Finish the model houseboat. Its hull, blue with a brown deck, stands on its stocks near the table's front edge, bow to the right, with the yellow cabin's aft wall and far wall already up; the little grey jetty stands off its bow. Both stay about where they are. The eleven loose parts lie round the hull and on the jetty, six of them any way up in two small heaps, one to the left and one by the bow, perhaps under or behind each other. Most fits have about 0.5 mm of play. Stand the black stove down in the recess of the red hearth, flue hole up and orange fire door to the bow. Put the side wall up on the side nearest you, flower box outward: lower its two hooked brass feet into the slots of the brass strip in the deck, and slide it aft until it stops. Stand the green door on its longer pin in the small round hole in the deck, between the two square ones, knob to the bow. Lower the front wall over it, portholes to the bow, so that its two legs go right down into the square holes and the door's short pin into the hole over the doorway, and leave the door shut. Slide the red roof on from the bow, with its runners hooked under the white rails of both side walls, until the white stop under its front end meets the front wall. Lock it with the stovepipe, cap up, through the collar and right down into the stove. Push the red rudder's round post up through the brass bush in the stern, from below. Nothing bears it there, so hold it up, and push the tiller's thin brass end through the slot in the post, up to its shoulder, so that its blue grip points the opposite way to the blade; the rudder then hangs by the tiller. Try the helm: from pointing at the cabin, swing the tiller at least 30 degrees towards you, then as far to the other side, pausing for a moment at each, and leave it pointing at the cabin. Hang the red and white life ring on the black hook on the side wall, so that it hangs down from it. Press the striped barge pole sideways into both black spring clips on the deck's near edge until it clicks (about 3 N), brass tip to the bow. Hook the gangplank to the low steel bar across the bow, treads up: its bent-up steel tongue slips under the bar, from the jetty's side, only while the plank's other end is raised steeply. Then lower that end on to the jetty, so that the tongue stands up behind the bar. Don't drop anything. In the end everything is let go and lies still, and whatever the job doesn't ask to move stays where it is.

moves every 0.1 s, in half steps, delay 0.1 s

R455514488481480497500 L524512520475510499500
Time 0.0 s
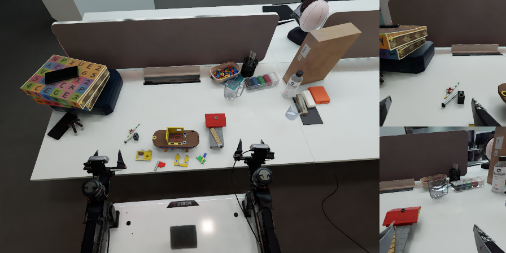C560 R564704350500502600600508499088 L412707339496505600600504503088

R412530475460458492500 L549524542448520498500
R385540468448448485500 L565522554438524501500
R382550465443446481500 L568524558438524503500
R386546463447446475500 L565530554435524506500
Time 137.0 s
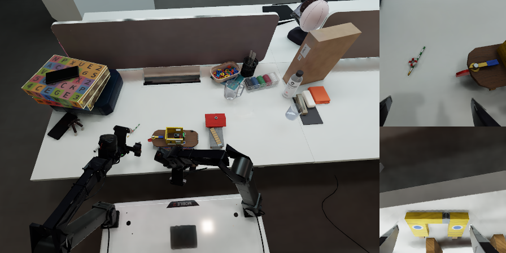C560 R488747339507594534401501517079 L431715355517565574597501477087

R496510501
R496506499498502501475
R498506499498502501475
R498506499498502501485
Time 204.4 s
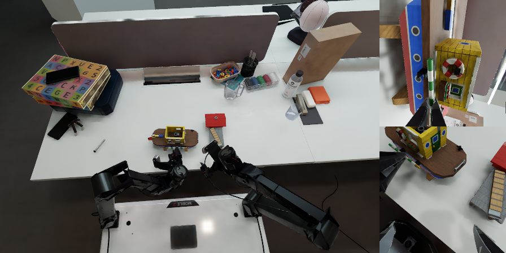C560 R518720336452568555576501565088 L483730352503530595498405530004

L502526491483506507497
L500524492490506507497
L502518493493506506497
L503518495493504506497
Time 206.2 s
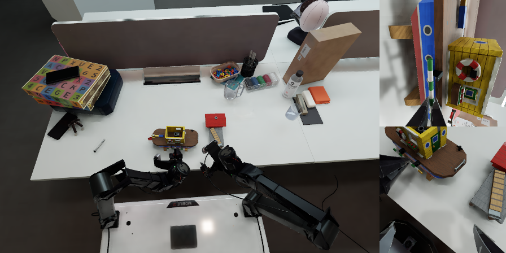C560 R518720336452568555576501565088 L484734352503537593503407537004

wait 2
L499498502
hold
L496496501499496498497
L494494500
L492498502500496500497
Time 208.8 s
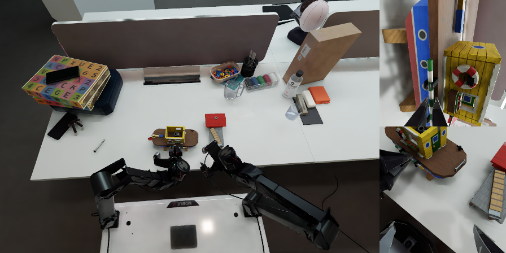C560 R518720336452568555576501565088 L483733355502537593502407537009

L503500497
hold
hold
hold
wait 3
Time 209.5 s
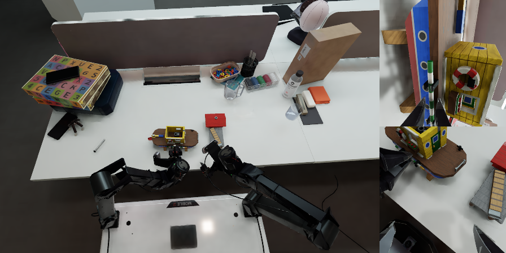C560 R518720336452568555576501565088 L483734355502538593502407538011

hold
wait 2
R504502513508480475492 L497486474
R508506527513460451492 L494474448499502502500
R511508532516446437489 L466472460492512529517
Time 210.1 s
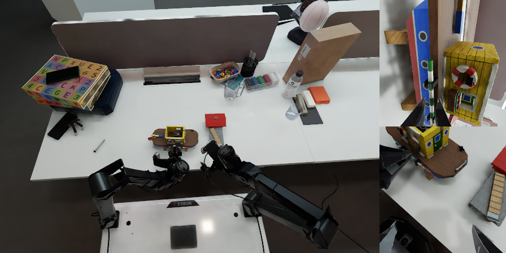C560 R518721338454571553571493570083 L483732352503538592502408538011

R512510530513440436494 L439480488484520554517
R512510528509434437487 L423486505482530569520
R512510528508432440490 L426490504481538572511
R514510527504430441490 L428490503480544570524
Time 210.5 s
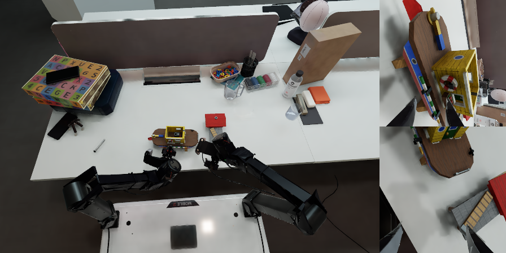C560 R520722345466583545534466588068 L472726349503546589533416543033

R514512527501428444495 L429488505480546570520
R515512525496426447488 L426490504483550567530
R515512525492424450490 L426490504485552566520
R515510523489422453485 L426488504489556563520
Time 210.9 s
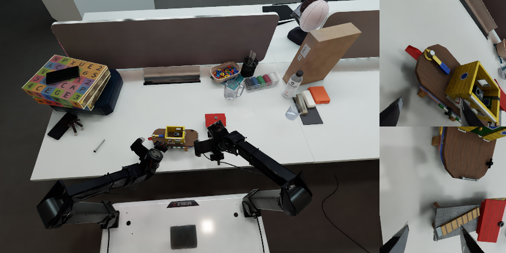C560 R522723352479592533482463591054 L458722351506557582573442536067

R515510523486420456489 L426486504491560563511
R517512522483418461489 L427484506494562562511
R516512520480418464495 L429482505498564559506
R516510518475416470489 L431478507503566555500
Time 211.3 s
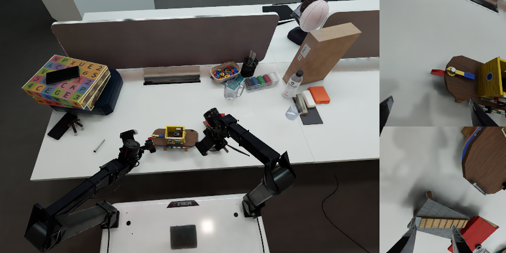C560 R524725359491598519435480573038 L442719353510564576596474509085

R517508518472416473491 L432476509507566554500
R517508518469416478495 L462486504506546536500
R519508517468414482500 L494494500502524516500
R519508515465414487500 L510498499501512504500
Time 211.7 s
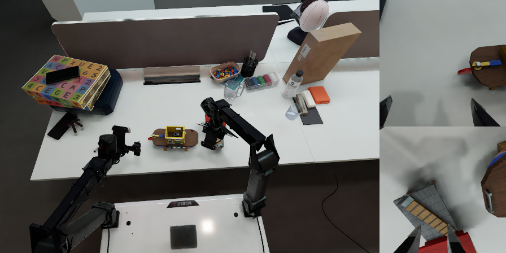C560 R526726366501600503405500532029 L430715354515566574598500480086

R518508514462416492500 L505496503
R518506512460416497500 L505496503
R518504512456416500500 L505496503
R516500498469446500500 L503496503
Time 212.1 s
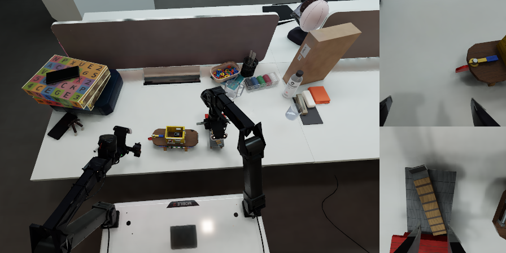C560 R528728373507599486402504482029 L430715354517566573597501476086

R512498484481474499500 L503496503
R507492481491492498500
R504496486493498498500
R504498486493498498500
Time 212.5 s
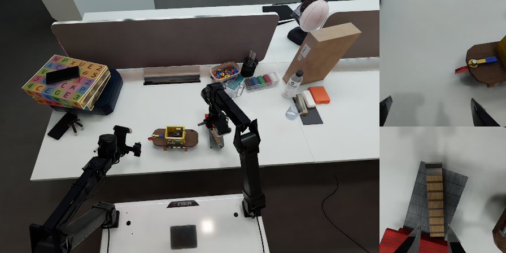C560 R529728374509597479406501466029 L431715354518566573597501476086

R504496486493498498500
R504498491
R503498495
hold
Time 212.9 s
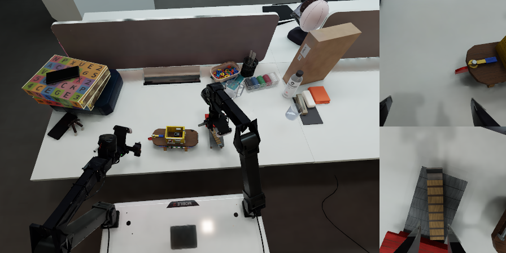C560 R529728372510597477406501465029 L431715354518565574597501476086

hold
hold
hold
R505520495
R509540487
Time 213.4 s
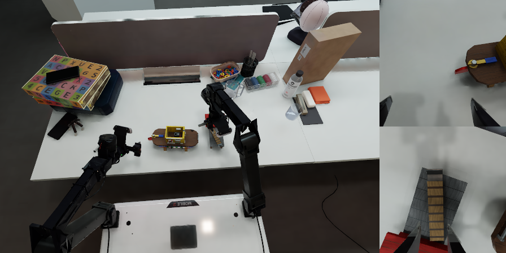C560 R530729372511596476406501465029 L431715354518565574597501476086

R506540492504502501500
R502526499507502502500
R501518504507500502500
R501518502
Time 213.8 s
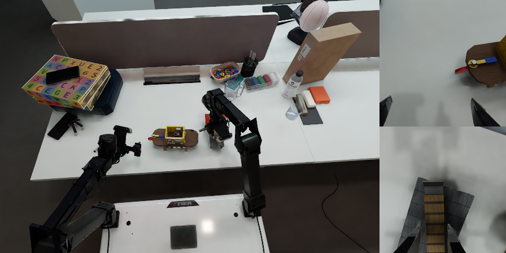C560 R531736369511596475406501465029 L431715354518565574597501476086

R501508504
R501500504
R501498504504500501481
R499498504504500499481
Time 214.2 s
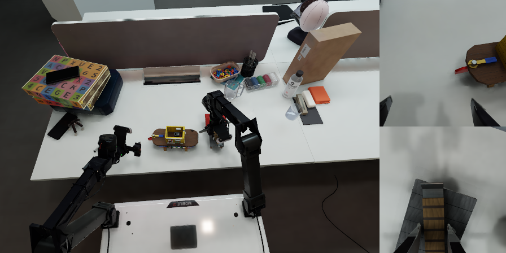C560 R531737369510596475406501465025 L431715354518565574597501476086

R502500506504500499489
R502498506504502499490
R502498506504502499490
R502476506
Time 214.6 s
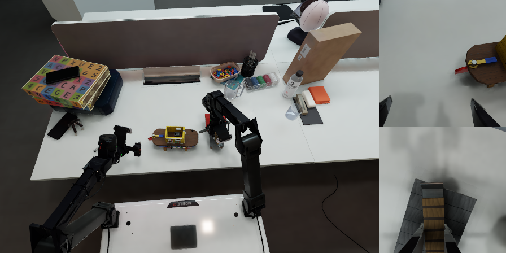C560 R531737369510596476406501465021 L431715354518565574597501476086

R501452504
R501458498
R502480491
R502496491
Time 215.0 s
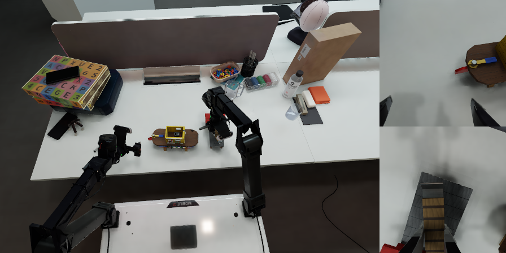C560 R531732370510597479407502465021 L431715355518565574597501476086

R500498494
R500498494
R500498494
R501498496
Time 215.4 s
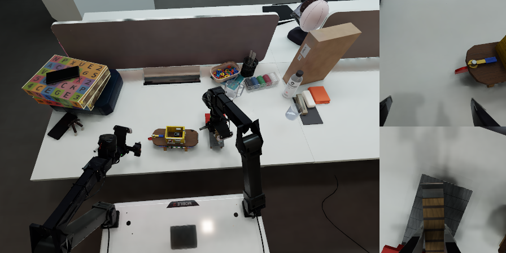C560 R531731370511597478406502465021 L431715355518565574597501476086

hold
hold
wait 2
R495498497506530490490
R491496496513558480490
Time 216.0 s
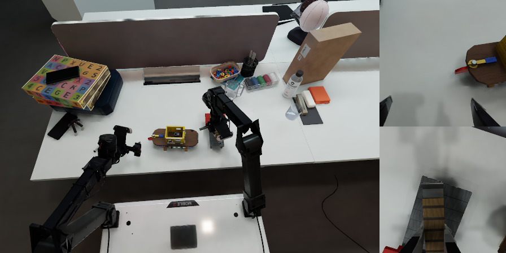C560 R531731369511597477405503468021 L431715355518565574597501476086

R490494494518574474490
R493492496522580473490
R495492497524582475490
R493492496526582474490
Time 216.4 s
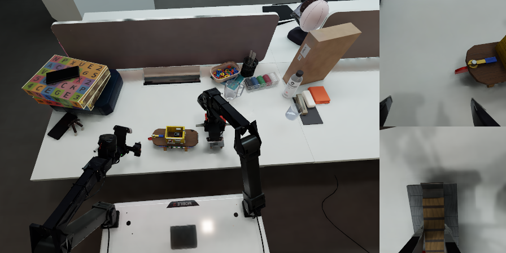C560 R529730368517597481402519511021 L431715355518565574597501476086

R491492498529582477490
R491492498529582479490
R492490500532582481490
R491490498533582483490
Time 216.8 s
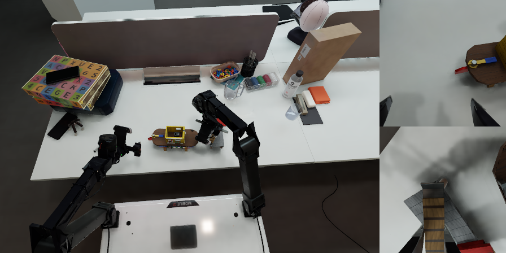C560 R527729367523596486424527559021 L431715355518565574597501476086

R489490499535582484490
R489490499536582486490
R489490499538580487490
R489488499539580489490
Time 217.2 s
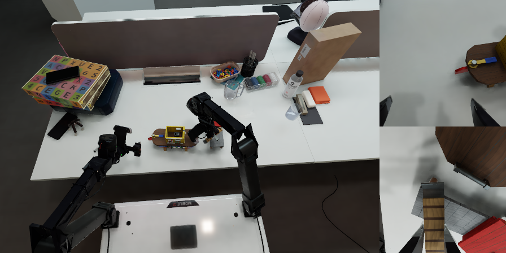C560 R525727366529595493464518592021 L431715355518565574597501476086

R482494501535568492490
R473498501529554494490
R478500504518532497490
R490504503508514498490
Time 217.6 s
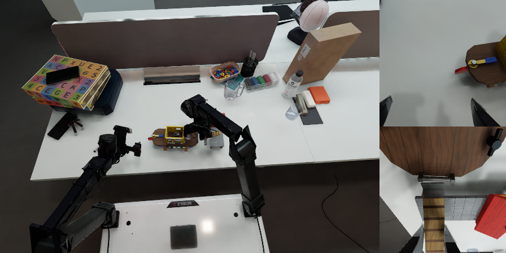C560 R521726365532595499502500600021 L431715355518565574597501476086

R501504504
R501502504
R501504504
R501504504
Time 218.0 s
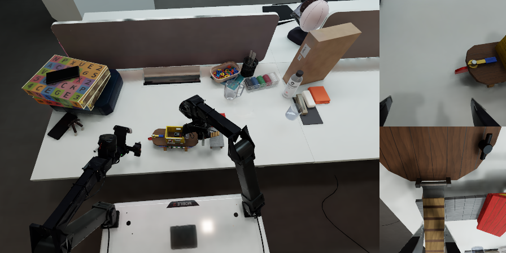C560 R521726365533594500506499600021 L431715355518565574597501476086

R501502504
R501502504
hold
hold
hold
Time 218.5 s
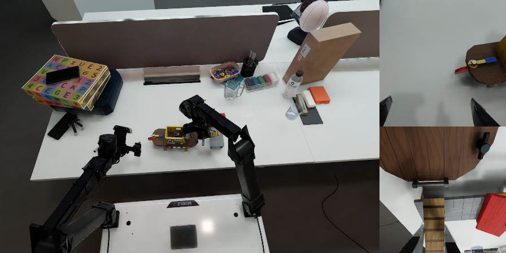C560 R521726366533594500506498600021 L431715355518565574597501476086

hold
R502500499498498499490
R504498499497498497490
R504498499
R501496498
hold
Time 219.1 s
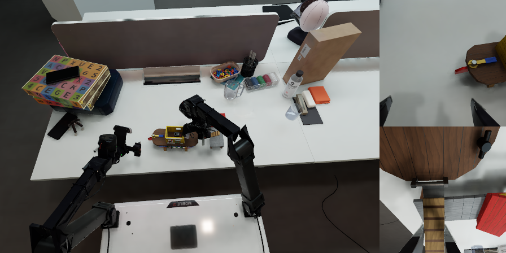C560 R521726366534594499506499600021 L431715355518565574597501476086

hold
hold
R499498498498496501490
hold
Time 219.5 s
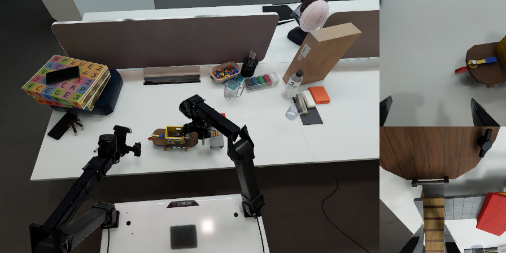C560 R521726366534594499505499600021 L431715355518565574597501476086

hold
hold
hold
R496498499
R489496499500502500490
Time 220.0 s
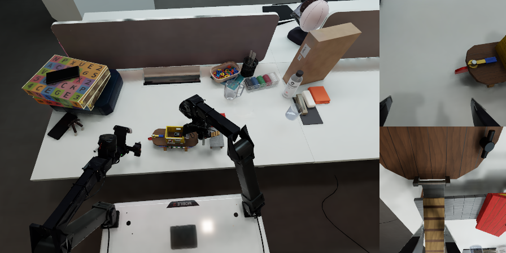C560 R521726366534594499504499600021 L431715355518565574597501476086

R487496499
R491500498
R493500498
R496500499
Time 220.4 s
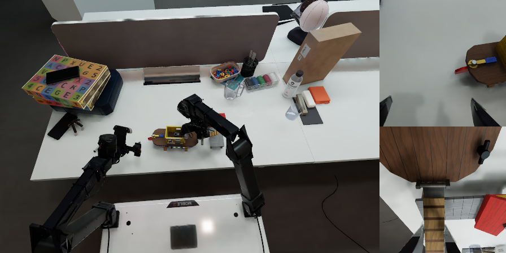C560 R520725366535594499504500600021 L431715355518565574597501476086

hold
hold
hold
hold
R494500500
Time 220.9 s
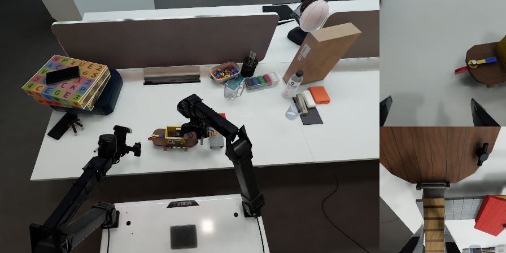C560 R519725366535594499504500600021 L431715355518565574597501476086

R488498501
R490498501
R496504499499500511490
R500506500500500521490
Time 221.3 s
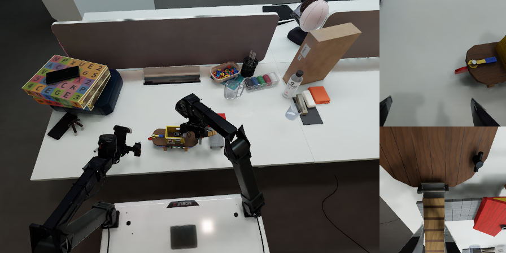C560 R518725366534594499504499600021 L431715355518565574597501476086

R498504501501500518490
R496502501499498511490
R496500501
hold
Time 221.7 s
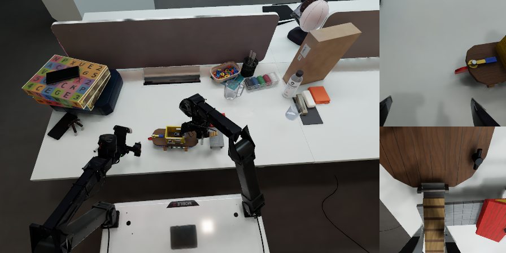C560 R518726366527596498505500600021 L431715355518565574597501476086

hold
hold
hold
hold
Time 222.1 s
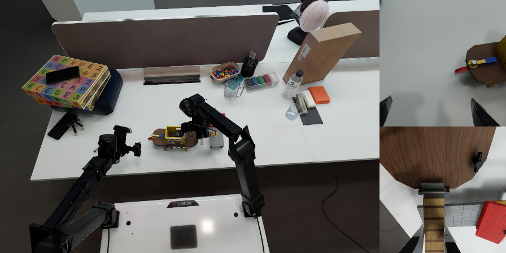C560 R518726366526597498505500600021 L431715355518565574597501476086

hold
R502504501501498512490
R504508501503498524490
R502510499500498531490
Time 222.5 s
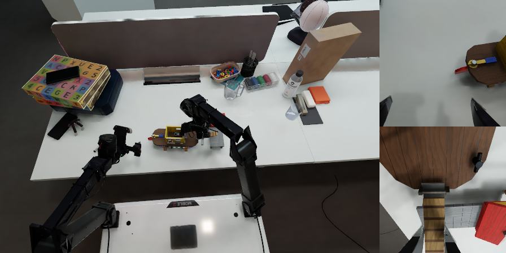C560 R518726366522598500504499600021 L431715355518565574597501476086

R498512501499498534490
R499512502501498533490
R497512503501498533490
R496512501501498533490
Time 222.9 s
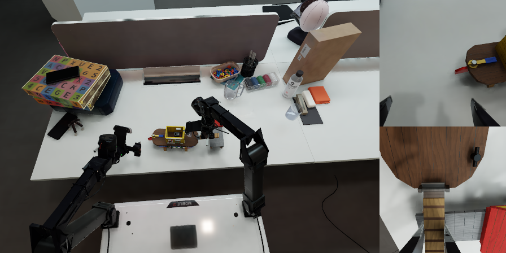C560 R519728366501600500505500600021 L431715355518565574597501476086

R494512502501498533490
R494512502501498535490
R492512502501498535490
R492512500501498535490
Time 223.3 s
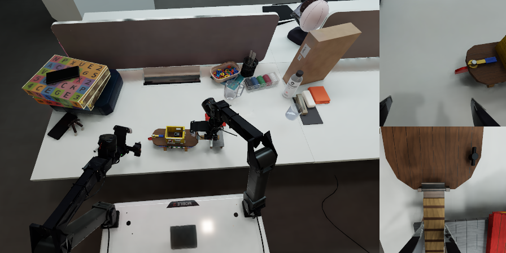C560 R519731366481598500505501600021 L431715355518565574597501476086

R490512501501498535490
R492510500500498531490
R492508500500498529490
R492506500501498525490
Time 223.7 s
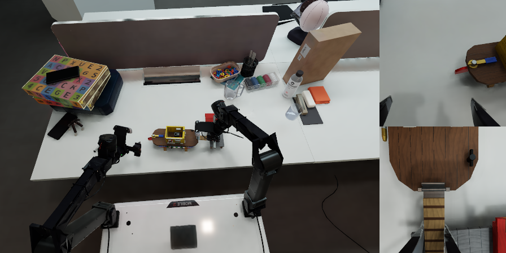C560 R519733366462592501505501600021 L431715355518565574597501476086

R494506500500498523490
R494502502500498515490
R494500500500498508490
R496500499
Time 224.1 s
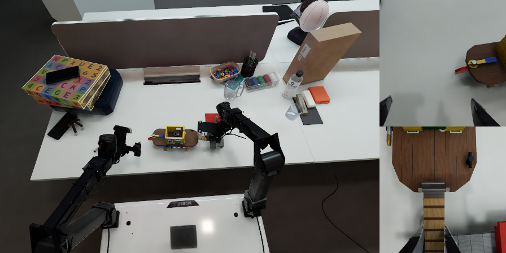C560 R519734366452588501504501600021 L431715355518565574597501476086

R496500499
R496500499
R496500501
R496498501
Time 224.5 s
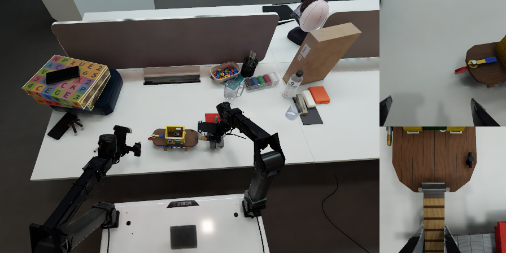C560 R519734366452588502504500600021 L431715355518565574597501476086

hold
hold
hold
R498500501498500501514
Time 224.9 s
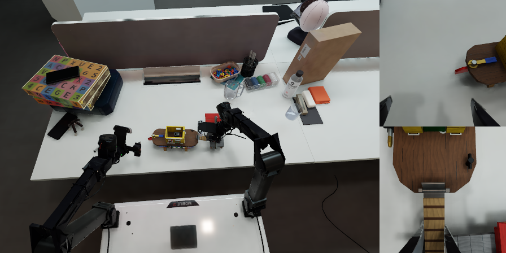C560 R518734366451587501504501600021 L431715355518565574597501476086

R498500501500500500508
hold
hold
hold
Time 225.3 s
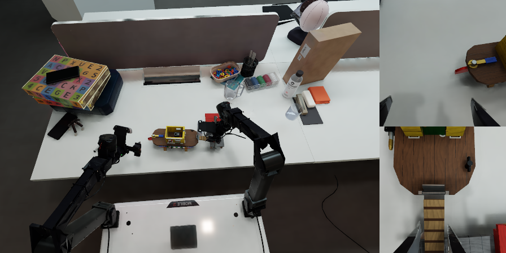C560 R518734366450587501504501600029 L431715355518565574597501476086

hold
hold
hold
hold
hold
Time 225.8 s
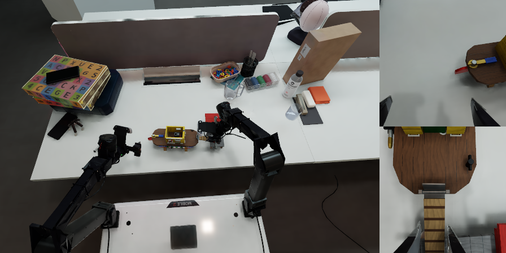C560 R518734366451587501504501600029 L431715355518565574597501476086

hold
R510472499
R518444499
R525440524500498494513
R530454548498498486513
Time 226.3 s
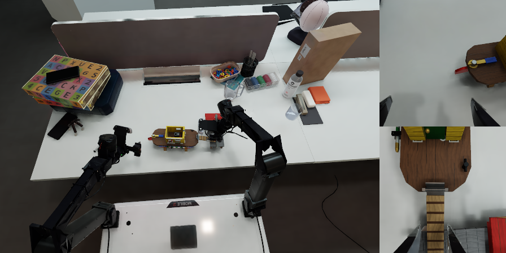C560 R519728367452587502503500600031 L431715355518565574597501476086

R525480539496498485508
R526498541495498481528
R526506555496496478527
R527508565498496478516
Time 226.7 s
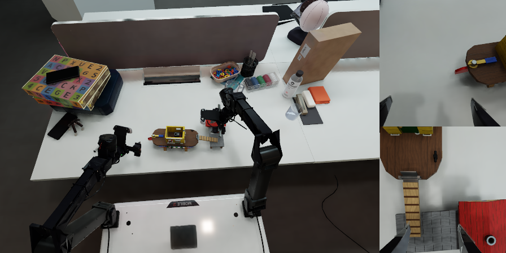C560 R524723377460592502503499600060 L431715355518565574597501476086

R523506544497498482500
R523508531497498482518
R523510529498496484517
R523512529496496485510
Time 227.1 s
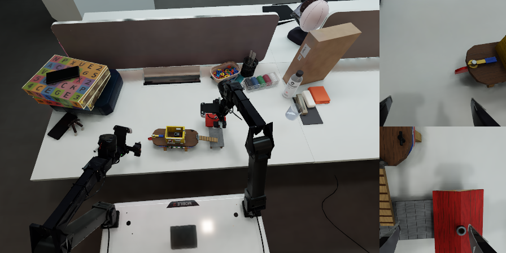C560 R528725387471596501501499600080 L431715355518565574597501476086

R519510522497498488500
R517506516497498490500
R514504513498498492500
R511504511498498492500
